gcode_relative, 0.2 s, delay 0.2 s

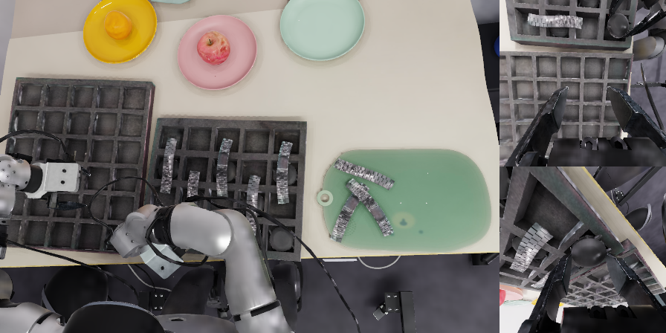R 201 124 48, 14 12 -98, -66 75 0, 48. L 276 254 126, -1 -34 -94, -100 0 1, 58. Camera 147 -203 867, 22 16 -96, 2 -99 -16

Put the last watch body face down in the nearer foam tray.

T1 G91 G1 X0.2 Y-0.6 Z0.5 A0.3 B0.2 C0.3 S63.4
T2 G91 G1 X0.0 Y0.0 Z0.0 A0.0 B0.0 C0.0 S58.2
